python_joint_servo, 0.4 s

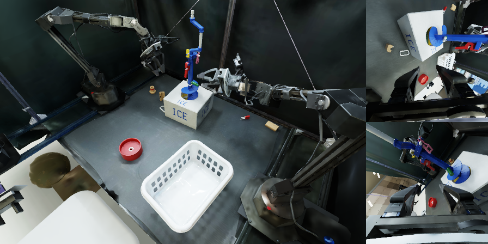R joints -46 -3 36 -75 -57 116, 167 -45 257, -16 98 -12, 49 -3 -87, 60. L joints 48 -23 33 -35 57 -25, 157 177 219, -4 -64 -77, -7 -77 64, 46. Camera -345 -354 654, 54 42 -73, 62 -79 0
right.servo_j([-0.801, -0.052, 0.624, -1.303, -0.997, 2.023])
right.gripper.move(0.060)
left.servo_j([0.833, -0.393, 0.571, -0.612, 1.001, -0.442])
left.gripper.move(0.046)

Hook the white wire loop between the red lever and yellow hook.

right.gripper.move(0.061)
left.servo_j([0.801, -0.408, 0.673, -0.569, 0.955, -0.756])
